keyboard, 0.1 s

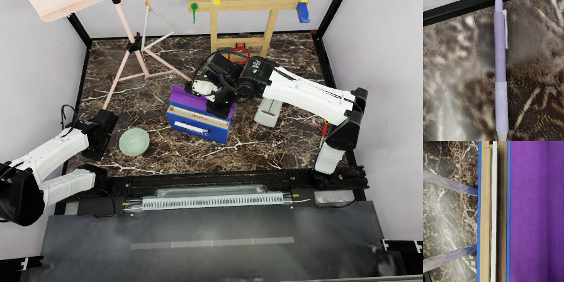R -10 653 386, -43 89 17, 32 -3 95, 14. L -459 839 316, -49 86 14, 25 -2 97, 30. Camera 878, -1 92 38, 100 1 0

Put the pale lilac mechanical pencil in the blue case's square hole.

L> a2 f3
